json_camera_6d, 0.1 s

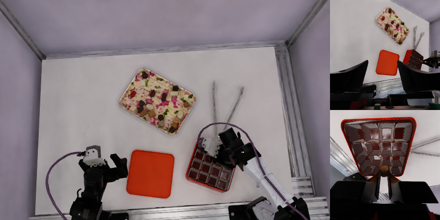R 236 208 1354, -31 20 93, 35 -88 31, 21. L -192 189 1227, 14 -62 78, 93 -19 -31, 96. Camera 1455, 0 -29 -96
{"right": {"position": [0.236, 0.208, 1.354], "rotation": [-0.885, -0.421, -0.200, 0.350, -0.884, 0.310], "gripper": 0.021}, "left": {"position": [-0.192, 0.189, 1.227], "rotation": [-0.340, -0.765, -0.547, 0.931, -0.190, -0.313], "gripper": 0.096}}

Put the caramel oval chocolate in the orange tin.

{"right": {"position": [0.227, 0.200, 1.353], "rotation": [-0.875, -0.401, -0.272, 0.323, -0.901, 0.289], "gripper": 0.004}, "left": {"position": [-0.192, 0.189, 1.227], "rotation": [-0.340, -0.764, -0.548, 0.931, -0.190, -0.313], "gripper": 0.096}}
